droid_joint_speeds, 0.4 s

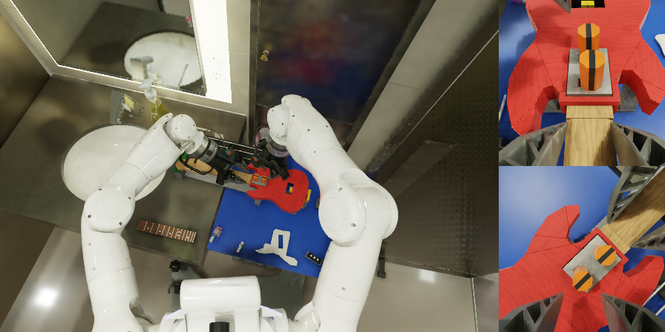R joints -136 79 112 -72 70 -13 69, 477 -119 148, -8 15 -99, 88 48 1, 26. L joints -7 -72 29 -51 -70 -5 -72, 493 -46 83, -21 -68 -70, -96 29 0, 35. Camera 40 -39 1083, 44 -2 -90, -2 -100 1

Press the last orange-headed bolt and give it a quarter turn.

[0.00, 0.00, 0.00, 0.00, 0.00, 0.00, 0.00, 0.70, 0.02, 0.00, 0.00, 0.02, -0.01, -0.03, 0.00, 0.44]
